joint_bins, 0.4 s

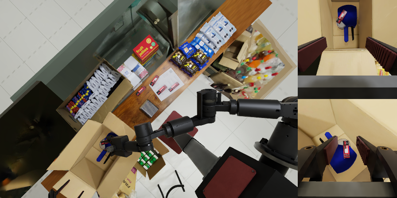R joints -16 106 74 -44 25 59 -2, 550 296 193, 41 59 -70, 82 -57 0, 42. L joints 19 40 -84 -60 -76 124 60, 529 508 291, 1 -35 -94, -100 -4 0, 83. Camera 502 -50 980, 3 -4 -100, -77 -63 0

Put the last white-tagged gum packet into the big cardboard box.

116 89 115 47 158 189 142 132 128 128 128 128 128 128 128 255
